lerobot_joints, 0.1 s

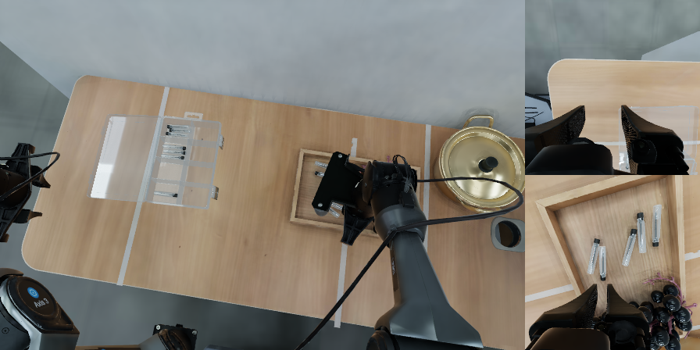R joints 2 104 -62 -1 52 -71, 322 -145 44, 1 0 -100, 97 -26 1, 15. L joints 50 105 -81 1 68 -42, 224 446 106, 3 3 -100, 100 6 3, 49. Camera 165 8 750, 27 5 -96, 18 -98 0
{"right_j1.pos": 2.0, "right_j2.pos": 104.4, "right_j3.pos": -62.3, "right_j4.pos": -1.5, "right_j5.pos": 52.2, "right_j6.pos": -71.5, "right_grip.pos": 15, "left_j1.pos": 49.8, "left_j2.pos": 105.5, "left_j3.pos": -80.6, "left_j4.pos": 0.6, "left_j5.pos": 67.6, "left_j6.pos": -41.9, "left_grip.pos": 50}

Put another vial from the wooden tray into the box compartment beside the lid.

{"right_j1.pos": 1.2, "right_j2.pos": 105.1, "right_j3.pos": -60.7, "right_j4.pos": -1.4, "right_j5.pos": 49.5, "right_j6.pos": -73.0, "right_grip.pos": 15, "left_j1.pos": 49.8, "left_j2.pos": 105.5, "left_j3.pos": -80.6, "left_j4.pos": 0.6, "left_j5.pos": 67.6, "left_j6.pos": -41.9, "left_grip.pos": 51}
